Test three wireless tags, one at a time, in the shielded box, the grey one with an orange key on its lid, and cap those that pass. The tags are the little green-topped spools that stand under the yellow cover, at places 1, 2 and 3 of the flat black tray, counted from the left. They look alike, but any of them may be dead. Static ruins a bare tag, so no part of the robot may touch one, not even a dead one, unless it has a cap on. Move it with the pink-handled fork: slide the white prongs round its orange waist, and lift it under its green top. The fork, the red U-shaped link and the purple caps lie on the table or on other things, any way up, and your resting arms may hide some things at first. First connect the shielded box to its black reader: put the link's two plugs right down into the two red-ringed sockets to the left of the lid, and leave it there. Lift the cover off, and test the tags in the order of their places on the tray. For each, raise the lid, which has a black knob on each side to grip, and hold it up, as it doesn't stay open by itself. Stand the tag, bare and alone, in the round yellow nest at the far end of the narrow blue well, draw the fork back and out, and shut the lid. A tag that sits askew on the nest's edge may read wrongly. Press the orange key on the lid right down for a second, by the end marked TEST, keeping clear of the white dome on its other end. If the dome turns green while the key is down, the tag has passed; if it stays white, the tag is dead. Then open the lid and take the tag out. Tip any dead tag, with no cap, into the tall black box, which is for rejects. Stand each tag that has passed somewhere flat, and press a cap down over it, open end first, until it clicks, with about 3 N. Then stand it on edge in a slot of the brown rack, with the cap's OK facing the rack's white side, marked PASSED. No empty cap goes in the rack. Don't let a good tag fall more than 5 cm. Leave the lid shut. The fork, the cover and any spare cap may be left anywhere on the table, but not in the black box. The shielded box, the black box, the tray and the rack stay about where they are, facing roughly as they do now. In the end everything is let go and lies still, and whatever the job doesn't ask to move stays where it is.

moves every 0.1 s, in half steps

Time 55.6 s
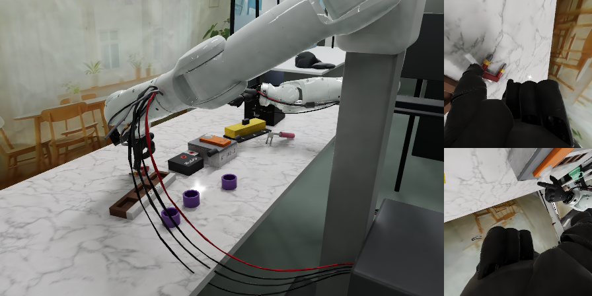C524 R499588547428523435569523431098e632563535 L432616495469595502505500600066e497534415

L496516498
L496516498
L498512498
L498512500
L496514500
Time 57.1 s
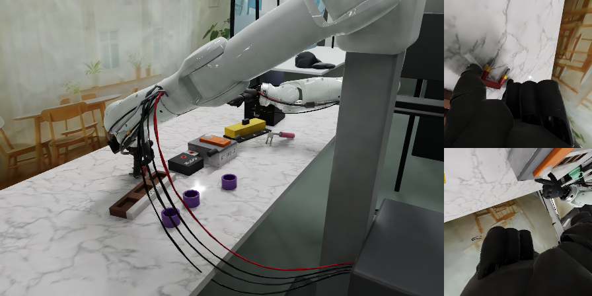C524 R499588547428523435569523431098e632563535 L431622496470595502505499600067e498535424

hold
L500500498502500500482
L500500498502500500482
L500500498500500500478
L500498500500500500487
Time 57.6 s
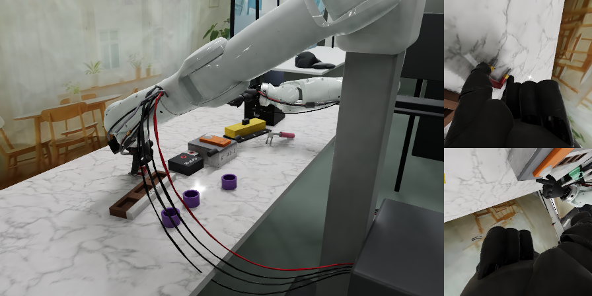C524 R499588547428523435569523431098e632563535 L431622496469595502505499600048e498535423

L500488500500500500491
L500478500500500500491
L514460503503498492495
L528448504503496486500
R503486490504496500500 L568448507506492470500
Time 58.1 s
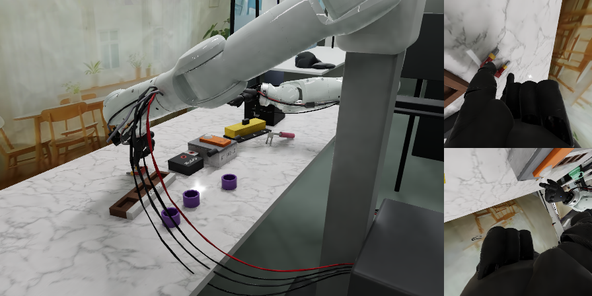C524 R499588546428523435569523432098e632563535 L435614496478598502502498600035e496534415

R505472480508490501500 L604458509509490455500
R500500500500500500500 L500500500500500500500
R500500500500500500500 L500500500500500500500
L520492501501496488500
R500492496 L520490505503500492500
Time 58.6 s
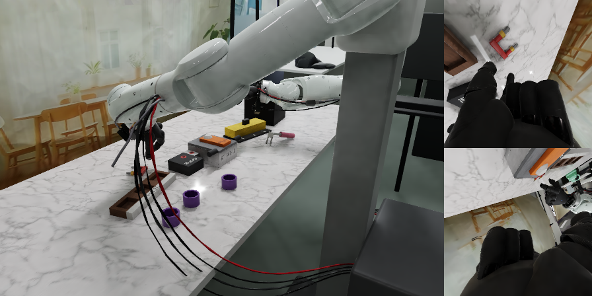C524 R499586545429524433571525434098e633563536 L444611497491600504498496600035e497534409

hold
hold
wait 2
L492502499500502506505
L486506499499504512505
L470510498498510524516
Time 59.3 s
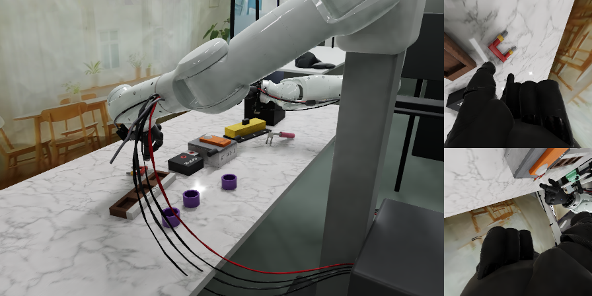C524 R499586545430525433571525434098e633563536 L441612496484599504501496600041e497534410

L458514497498516534514
L456516499498516536518
L458516501496514534513
L472512502497508518507
L484508503
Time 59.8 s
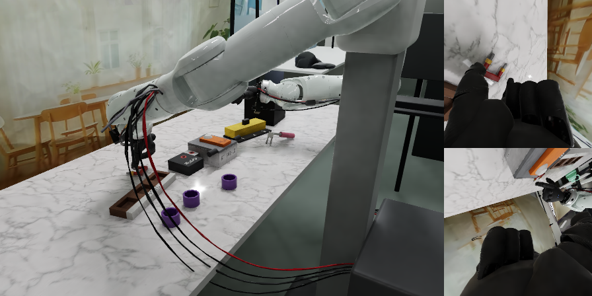C524 R499586545430525433571525434098e633563536 L431615495462592504511500599060e497534413

L490502503
L496500502
hold
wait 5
L500506504
L498512504
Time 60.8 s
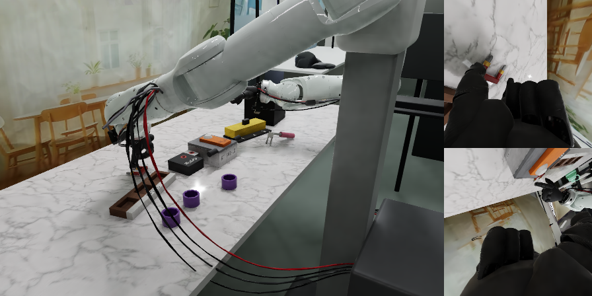C524 R499586545430525433571525434098e633563536 L430616496462592505512500599061e497534416

L496514502
L494514500
L494514500
L496512500
L496514498
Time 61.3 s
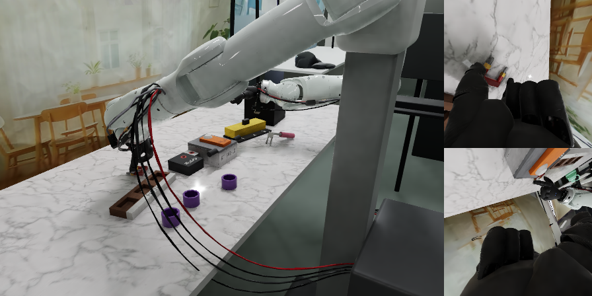C524 R499586545430525433571525434098e633563536 L430619497462592505512500599061e497535421

L498514498
L500514498
L500512498
L500512498
L500512498
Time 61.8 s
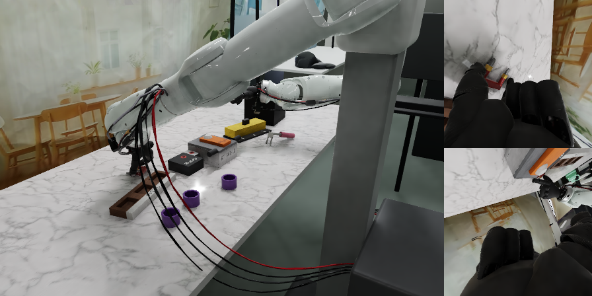C524 R499586545430525433571525434098e633563536 L429622497462592505512500599061e498536424

L500512498
L500508498
L500500500
L500500500
hold
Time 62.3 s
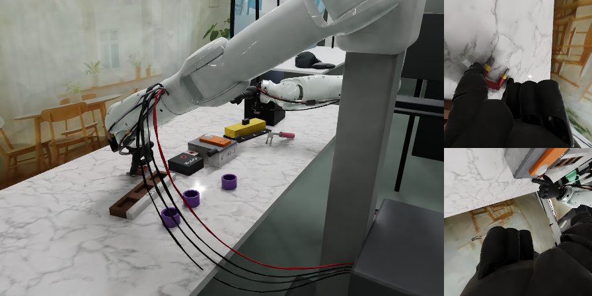C524 R499586545430525433571525434098e633563536 L429622497462592505512500599061e498536425

hold
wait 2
L498502494502500500496
L499502490
L499504490500500500495
L498504494
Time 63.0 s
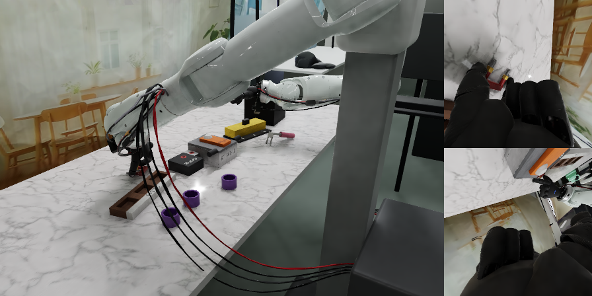C524 R499586545430525433571525434098e633563536 L429622496462592505512499599057e498536425

L500504496500500500495
L500504498
L500504498500500500492
L500504498500500500493
L500502500500500500491
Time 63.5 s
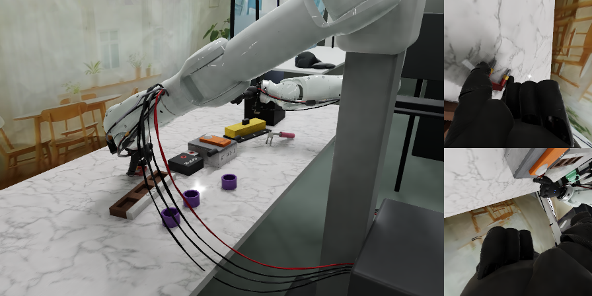C524 R499586545430525433571525434098e633563536 L429622496462592506512499599049e499536425

L502502500500500500491
L502502500500500500491
hold
hold
hold
L500498498
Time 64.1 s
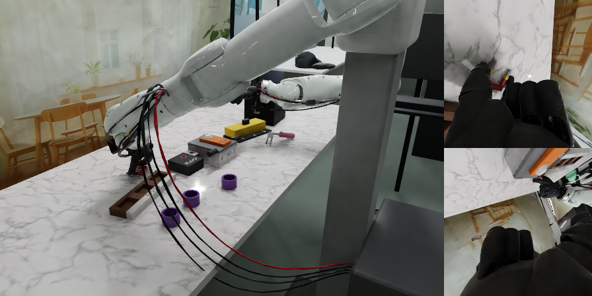C524 R499586545430525433571525434098e633563536 L429622496461592506512499599049e499536425

L500496498
L500482498
L502470498
L512452499502498496490
L524444498502498494490
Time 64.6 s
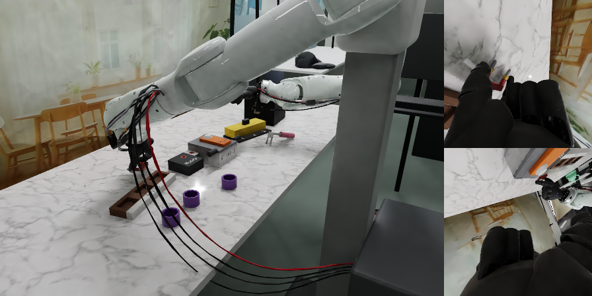C524 R499586545430525433571525434098e633563536 L430618495463593504511500599049e497535417

R502488494504496500500 L554448504505496480490
R503474486506494500500 L582456510506492466490
R506446468514486501500 L597464513507490458490
R509424453522480503500 L599464513509488455490
R512426435532472506481 L601468511509488455490
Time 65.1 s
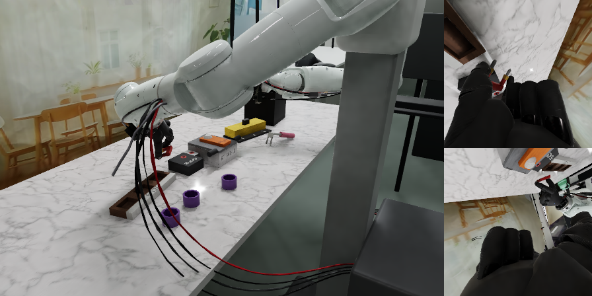C524 R501575538437533429578533447093e635560540 L453608496496600507499493600049e499535402

R516442419538464505481 L601468511507488454490
R519468401544456503466 L602468509507488454490
R519482391550452505475 L600468509507488454490
R520504389548452505467 L602470507507488454490
R519512395546454505480 L602472509507490454490e512500467
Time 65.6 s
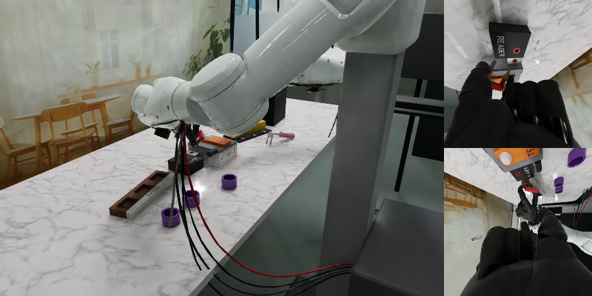C524 R506571513464562430588548497033e633556547 L479600498537591515483490598049e504539393

R516538413538462503492 L600474507507490456490e510494467
R513556427532468504500 L594478502505490460490
R508552448520478501500 L572482503504494470490
R504536466510486501500 L548488501501496480490
R501516486504494500500 L518492501501498492490
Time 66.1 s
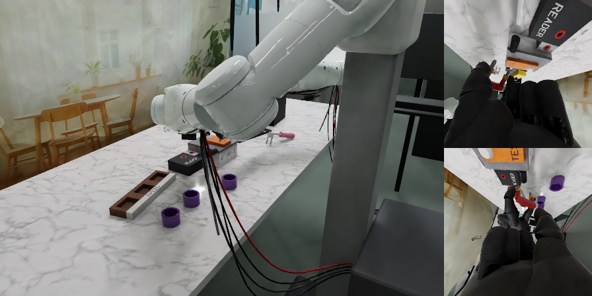C524 R508581499476575438584547525028e627556548 L497596499560577522474493596049e507539388

R500506496 L506496500
L498496502
L498496502
L498496502
L500496502
L500496502
L500496502
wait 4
R496508498
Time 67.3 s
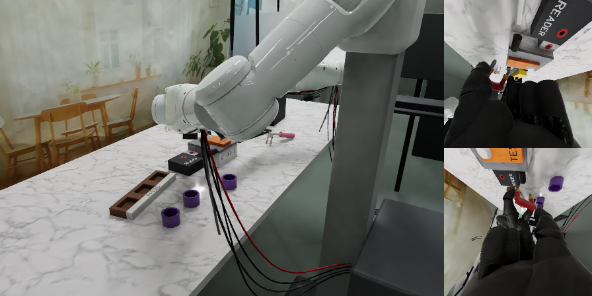C524 R508582499477575438584547526028e627557548 L497596499560577521475493596049e507539387

R492518493
R489528489498500502500
R485532489
R487532491498500502500
R488524493
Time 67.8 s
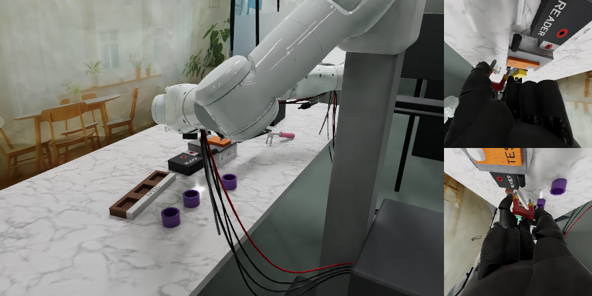C524 R505588497476574437584549525028e624559546 L497596499560577522474493596049e507539387

R494514496498500500486
R498504498498500500486
R500500500500500502495
hold
hold
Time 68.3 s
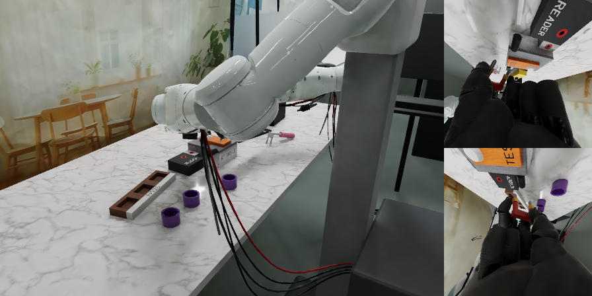C524 R504589497476573437583549525015e623559545 L497596499560577522474493596049e507539387

hold
hold
R500502500500500500485
R500502500500500500485
R500500500500500500493
R500500500500500500494
R500500500500500500494
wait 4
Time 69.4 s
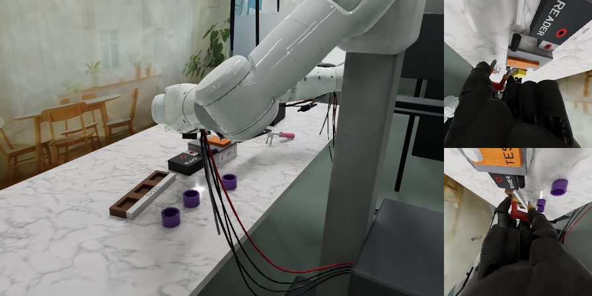C524 R504589497476573437583549525011e623559545 L497596500559577522474493596049e507539387

L500500500500500500514
L500500500500500500507
hold
hold
hold
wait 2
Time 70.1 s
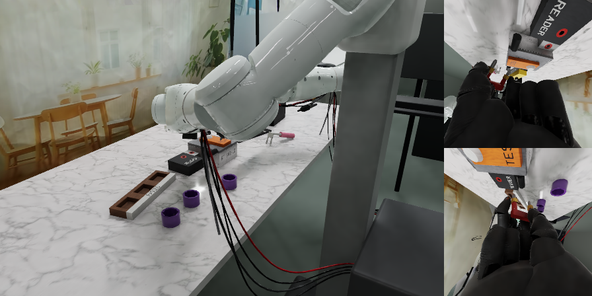C524 R504589497476573437583549525011e623559545 L497595499560577522474493596053e507539387

L500500500500498500516
L500500500500500500516
L500502498500500500508
hold
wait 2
L490494497
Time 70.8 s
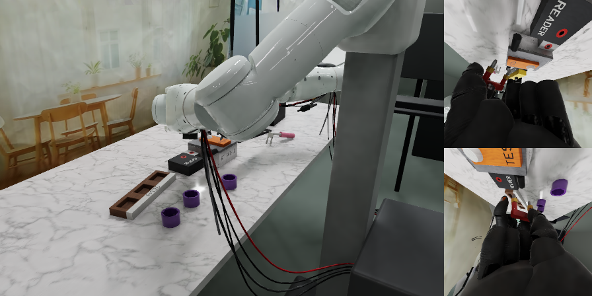C524 R504589497476573437583549525011e623559545 L497595499560577522474493596065e507539387

L482486495
L467474484500496498500
L456464475500494496500
L482472445503478484484
L513482423506462470484
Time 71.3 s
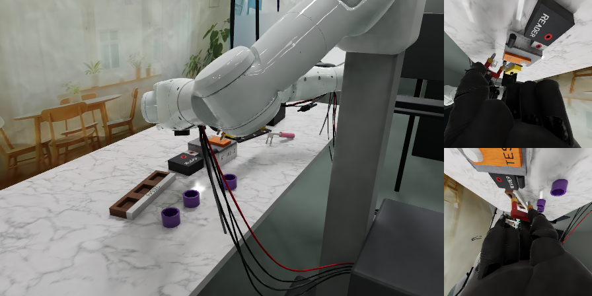C524 R504589497476573437583549525011e623559545 L491588492563571532462493592055e508533380

L534508406502452470477
L532516410498446476486
L496524436486446497495
L463532461475446516500
R490504503498508494494 L461518487481462519500
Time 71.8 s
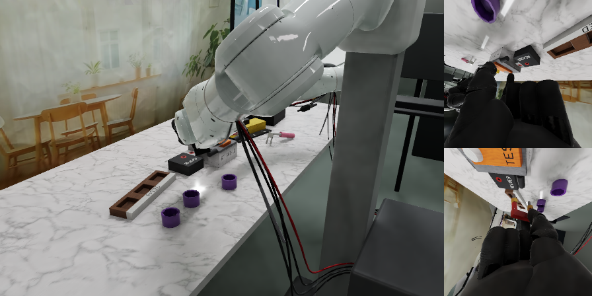C524 R504590497476574437584549524011e623559544 L488594476544573553423500564035e516520362

R478506506497516490494 L476512494487476511500
R453508511493532481494 L488504499494490506500
R433514513492546473494
R421514513490554471494
R417516514488558469494
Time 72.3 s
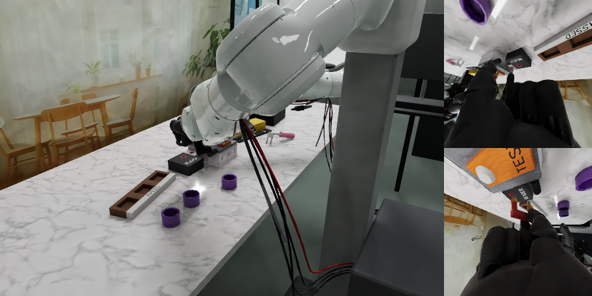C524 R492593501470576443595532494011e617564536 L485595476537577552418500558035e516520362

R415518516486558467494
R411514516488558467494
R419516517490552471494
R429516511492544475494
R457524509495526484494
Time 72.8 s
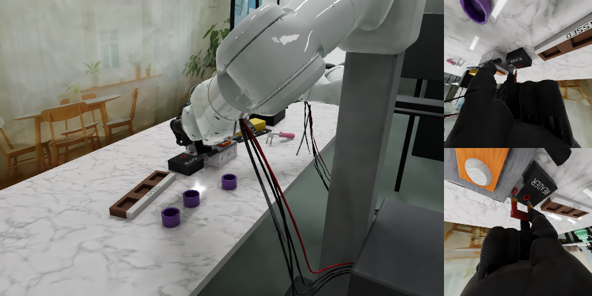C524 R471600506466581451584502445011e595565519 L485595476537577552418500558035e516520362

R478524501498512494494
R494524504
R498514500
R498506500
hold
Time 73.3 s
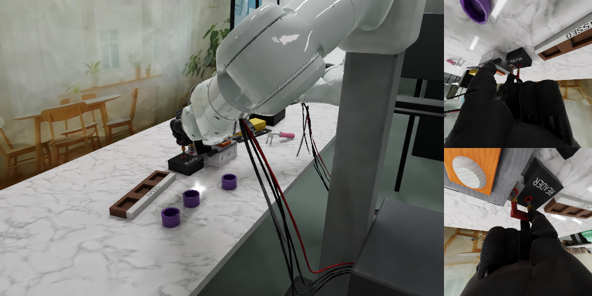C524 R470604506466581453581500442011e592564517 L485595476537577552419500558035e516520362

hold
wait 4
R500504500498500502494
R500508500498500504494
R502516502
R504520502
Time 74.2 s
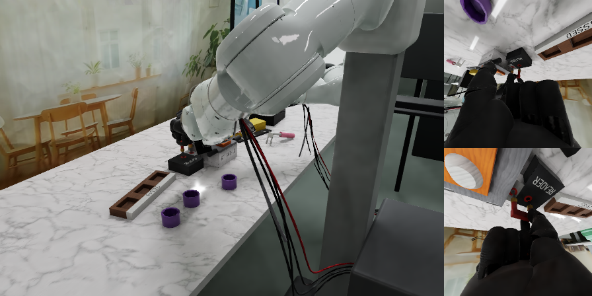C524 R469605506464580452581501442011e593564517 L485595476537577552419500558035e516520362

R504516502
R504516500
R502516500
R502516500
R502516500
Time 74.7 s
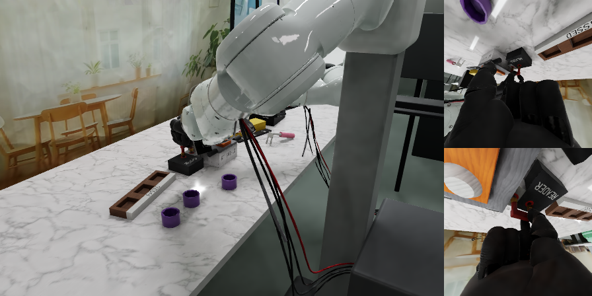C524 R469609506464580452581501442011e593564516 L485595476537577552419500558035e516520362

R502516500
R502514500
R502508500
R500500500
hold
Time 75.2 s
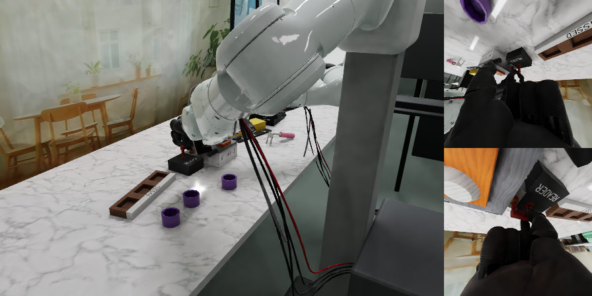C524 R469610506464580452581501442010e593564516 L485595476537577552419500558035e516520362

hold
hold
R500502500500500500514
R500502500500500500507
hold
hold
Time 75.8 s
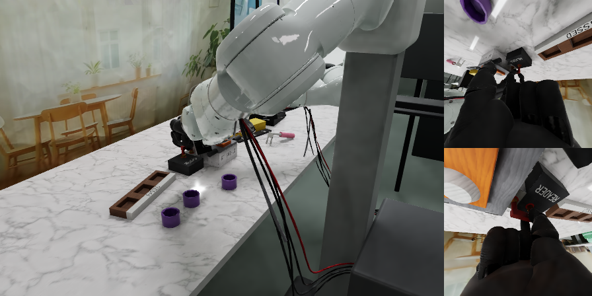C524 R469610506465580452581501442013e593564516 L485595476537577552419500558035e516520362

hold
hold
R500498500500500500512
R500500500500500500512
R500500500500500500507
hold
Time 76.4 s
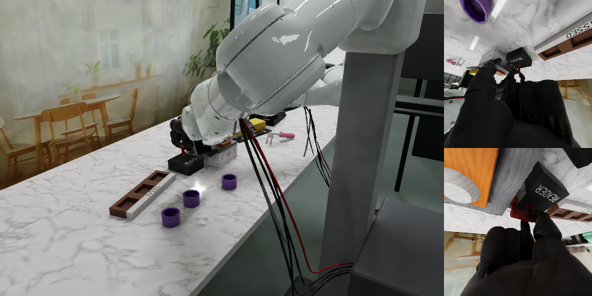C524 R469610506465580452581501442022e593564516 L485595476537577552419500558035e516520362

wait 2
R502490502
R504482504
R507464513
R513450519
R524452536500502502500
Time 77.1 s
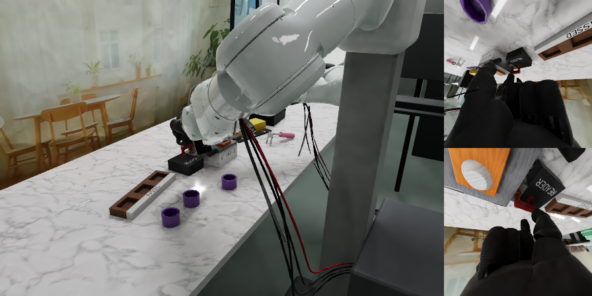C524 R471602509465580452582501442022e595565519 L485595476537577552419500558035e516520362

R535462548500504502500
R553484572502508498500
R565496583502508500500
R572506593500510498500
R574510595500510498500
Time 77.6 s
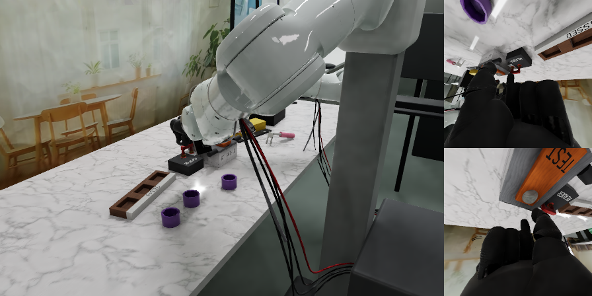C524 R485599527462580454578501437022e609566527 L485595476537577552419500558035e516520362

R574508595502510498500
R576508595502510498500
R574508595502510500505
R574508597502510500505
R576510597500510498500
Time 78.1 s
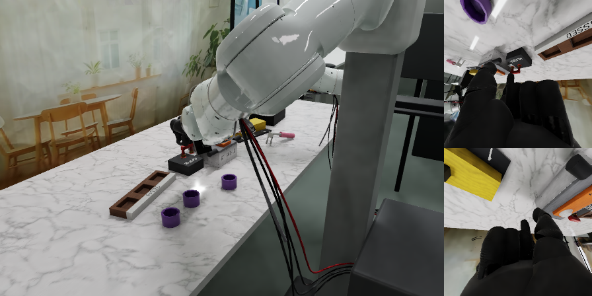C524 R503601550459581457573501431026e625564534 L485595476537577552419500558035e516520362

R574508597502510498500
R574508597502510498500
R576508595502510498500
R572508593502510498505
R570508589502508496505
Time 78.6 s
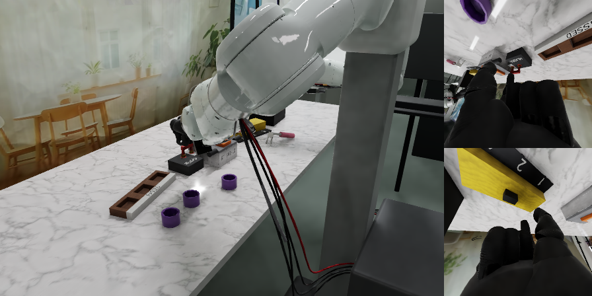C524 R520602573456581461567501426028e638560539 L485595476537577552419500558035e516520362

R552508566500506496500
R535506544500506498500
R517506519
R509506509
R504502500
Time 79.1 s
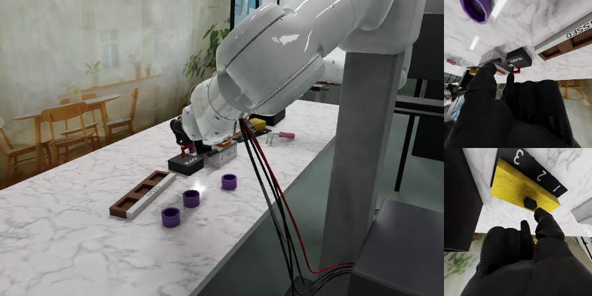C524 R526603581456582463565500424029e641558541 L485595476537577552419500558035e516520362

R502502500
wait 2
R498510500506500494500
R496520498511500489500
R489536489515500481500
R485548485522500473500
R483542481517498479500
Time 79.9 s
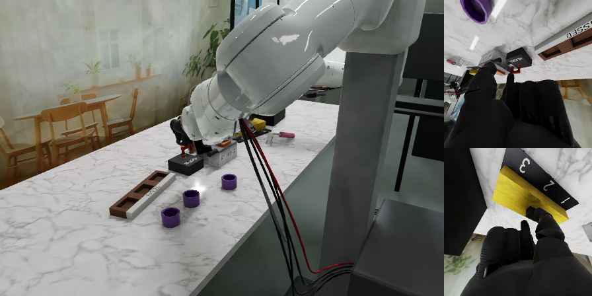C524 R525611580469592475564501424029e637559542 L485595476537577552419500558035e516520362

R485528485511498485500
R492514493505500492485
R494504496500498498485
R498500500500500500493
hold
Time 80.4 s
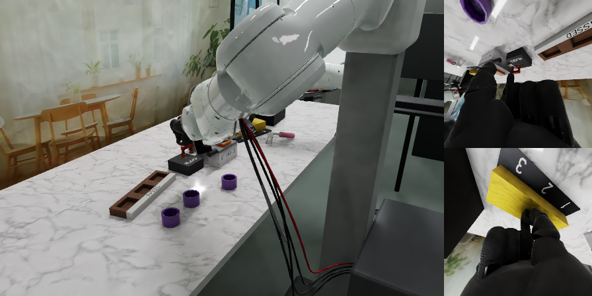C524 R524614579474594478565500424017e634559542 L485595476537577552419500558035e516520362

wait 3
R498500500500500500484
R498500498500500500484
R500500500500500500490
R500500500500500500490
R500500500500500500490
R500486500
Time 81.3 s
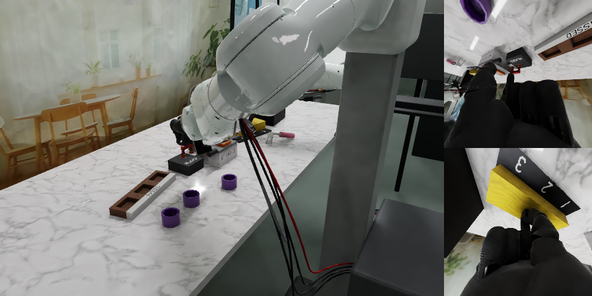C524 R524614579474594478565500424014e634559542 L485595476537577552419500558035e516520362

R500472500
R500462502
R500460504
R498462504
R498464504
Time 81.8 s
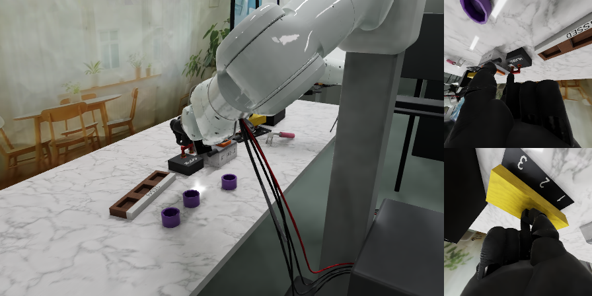C524 R524606578475594478565500424014e633558544 L485595476537577552419500558035e516520362

R466470524
R435476544
R408488558
R397500565
R420522551
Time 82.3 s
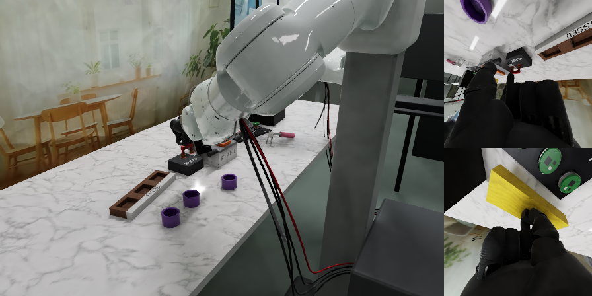C524 R506604590474594478565500424014e616557548 L485595476537577552419500558035e516520362

R448542535
R479560515
R494560504
R500540500
R500520498
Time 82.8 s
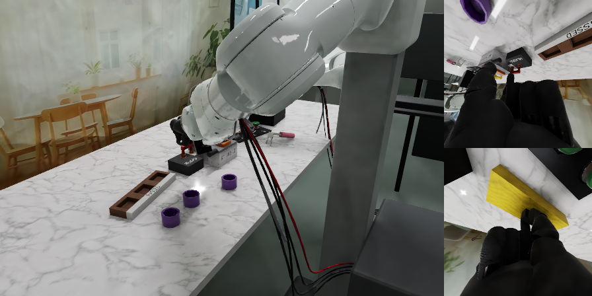C524 R502615593474594478565500424014e608557547 L485595476537577552419500558035e516520362

R498504500
hold
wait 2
R500500500500498500514
R500502500500498500506
R500502502500500500520
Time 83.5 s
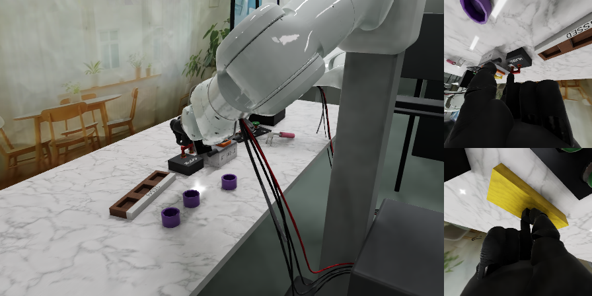C524 R501615593474594478565500424019e608557547 L485595476537577552419500558035e516520362

R502502500500500500516
R502490500500500500509
R504480502
R510456505
R516438505498502502500
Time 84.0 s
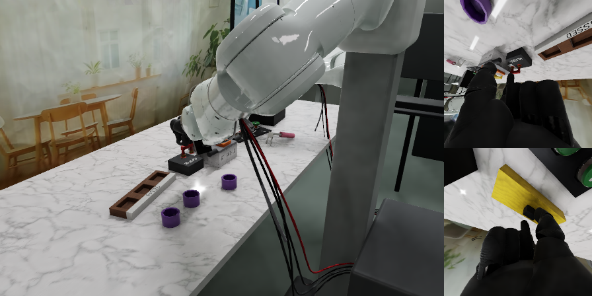C524 R503610593474594477565500424030e611557548 L485595476537577552419500558035e516520362

R536422496495502510500
R557420484491502515500
R584434474487504517500
R596444466485506521500
R611472461484506523500
